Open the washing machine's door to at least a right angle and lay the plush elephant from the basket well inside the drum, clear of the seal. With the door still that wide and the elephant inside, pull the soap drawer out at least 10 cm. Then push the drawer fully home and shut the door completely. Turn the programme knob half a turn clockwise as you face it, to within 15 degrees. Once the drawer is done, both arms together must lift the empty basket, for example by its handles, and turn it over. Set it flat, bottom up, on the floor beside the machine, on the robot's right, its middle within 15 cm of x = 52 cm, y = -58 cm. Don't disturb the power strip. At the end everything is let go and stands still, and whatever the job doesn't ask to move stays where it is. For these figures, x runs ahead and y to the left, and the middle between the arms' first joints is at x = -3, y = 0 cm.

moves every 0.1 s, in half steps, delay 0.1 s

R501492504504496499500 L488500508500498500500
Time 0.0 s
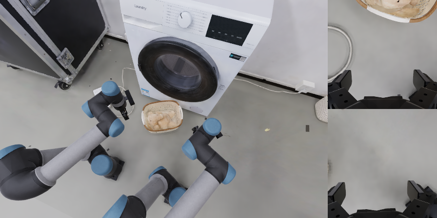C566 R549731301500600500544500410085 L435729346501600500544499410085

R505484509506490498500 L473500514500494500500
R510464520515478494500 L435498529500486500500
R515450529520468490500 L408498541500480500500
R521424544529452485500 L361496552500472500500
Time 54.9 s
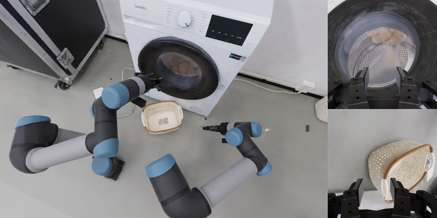C566 R564738325441577525419442487038 L487653358541562567414503551038

R467516551500498500500 L403646480455484482500
R465516552 L403644482456484484500
R465514552502498501500 L403644482456484484500
R465514554 L403642480455484482500
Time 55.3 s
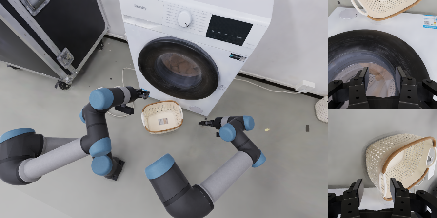C566 R559741334441577525419443486038 L470680354543574552411526538038

R465514554 L403642480455484482500
R465516554 L412640482457484481500
R465514554500498500500 L420640483458484483500
R465514554 L442638485460484484500
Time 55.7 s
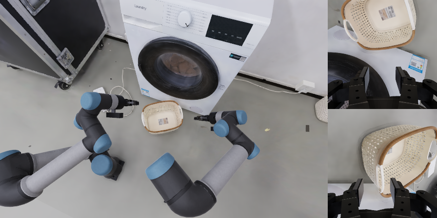C566 R553743344441576526420442485038 L453705350548581535412544519038

R465512554 L457636487461484486500
R467512553502498499500 L483632492465482485500
R469512551 L496628495465482487500
R473510543 L505608496472484489500
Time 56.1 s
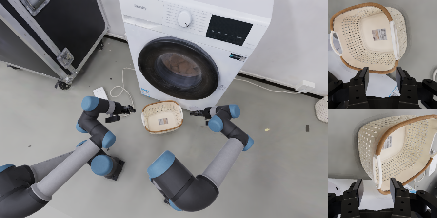C566 R547746353440576526420443484038 L446730348553582520416554498038

R477508536 L505590496475488493500
R484504525 L504560499484492494500
R488502518 L502542499488494495500
R495500510 L500520500
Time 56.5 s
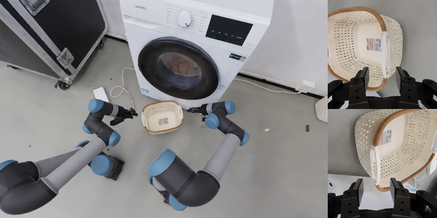C566 R543748358440576526420443484038 L447744347556582513419557485038

R497500505 L498510501
hold
hold
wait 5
R495504504 L506506500
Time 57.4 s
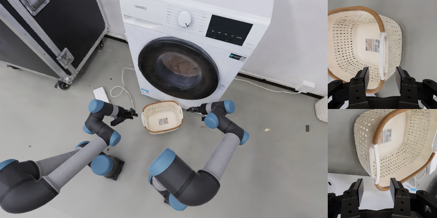C566 R543748359440576526420443483038 L447746347556582512420558483038

R489512505 L511512501
R476528509501498502500 L524532504
R466542512 L532546503
R458550514 L538556504
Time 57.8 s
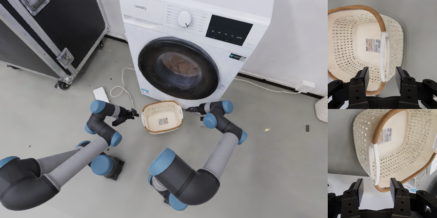C566 R540750361440576526420443483038 L449749348557582512420558483038

R458550514 L538556504
R463544510 L534550503
R469538509 L530544502
R475530507 L521534502
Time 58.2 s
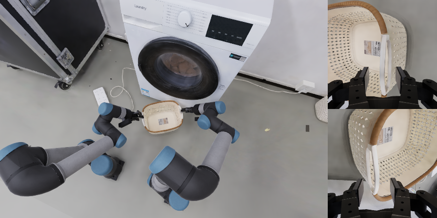C566 R533758363440576526420442482038 L456759349557581512420558483038

R477528507 L520530503
R485520504 L513520501
R488516501 L510516499
R494508500 L504508499
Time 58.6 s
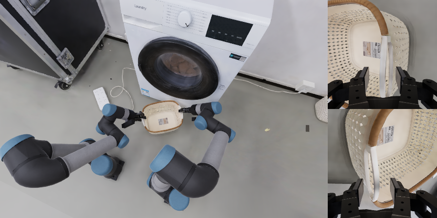C566 R530763365440576526420442482038 L459763349557582512420558483038

R495506497 L502506499
R499502498500500500462 L499502498501500502462
R499502498500500500462 L499502498501500502462
R499502498500500500462 L501500498500500500463
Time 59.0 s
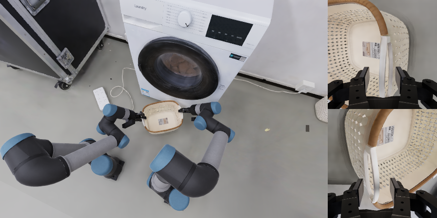C566 R530763365440576526420442482031 L460764349556582512420558483030

R499502498500500500476 L501500498500500500478
R499500498500500500490 L499500498500500500491
R499500498500500500491 L500500500500500500491
R499500498500500500491 L500500500500500500491
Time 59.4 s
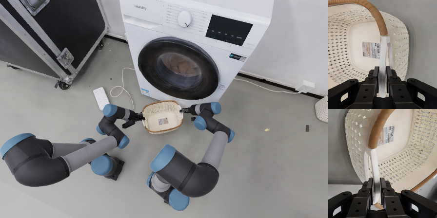C566 R530763365440576526420443482009 L460764349556582512420558483009

hold
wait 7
R501494489496500499491 L501494496500502500491
R503488480491498498491 L502488493500504500491
R509474458483498499490 L506474486499510498491
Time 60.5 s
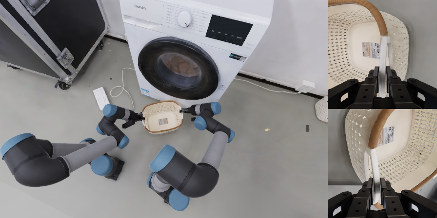C566 R530763364440576524420442483009 L460764349556582512420557483009

R516462446477498498490 L510460483501514498491
R521452429473498499490 L516448477503518495491
R524448424471498500490 L520442476503520495491
R529448421473500501490 L526444476502520493491
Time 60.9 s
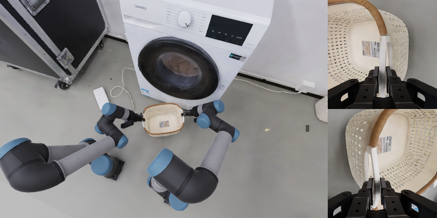C566 R532757353440579512420441491009 L461758345558581506419558490009

R532450422476502503491 L531446477502520493491
R540458428485504506490 L541454478503518489491
R546464435493506510490 L550458477505518488491
R562468434503510518490 L567460473507516479491
